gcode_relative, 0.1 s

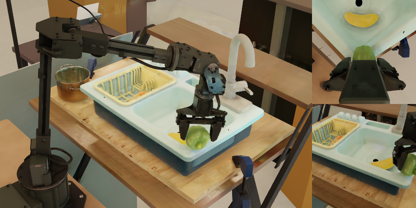R 276 -157 118, -7 5 -100, 79 -61 -8, 55. Camera -275 -656 665, 55 63 -54, 76 -65 1

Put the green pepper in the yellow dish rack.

G91 G1 X-0.3 Y0.1 Z-2.2 A0.0 B0.0 C0.0 S55.7
